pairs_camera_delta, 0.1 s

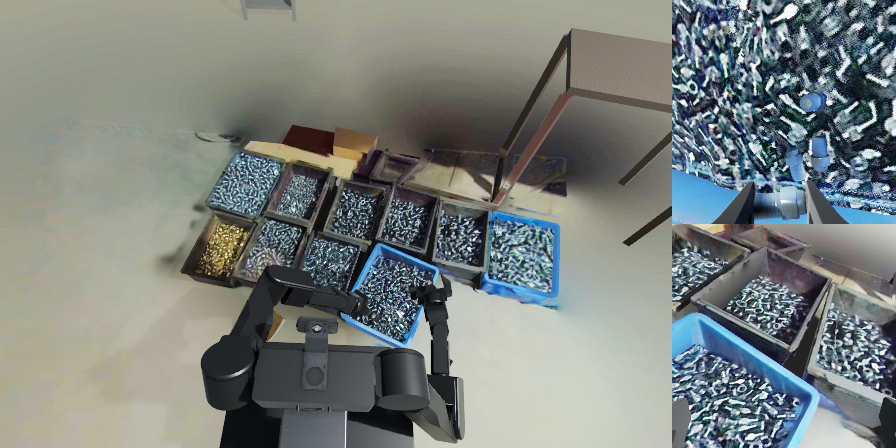R 343 206 1353, 4 -58 81, 96 -19 -19, 99. L 116 335 1490, 44 25 87, -49 87 0, 26. Camera 1577, 1 -55 -84

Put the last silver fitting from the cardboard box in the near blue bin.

R: position x=+0 y=+0 z=+0 | L: position x=+14 y=+13 z=+43 rotation rx=+0.8 ry=-1.0 rz=+0.2 grip=-26
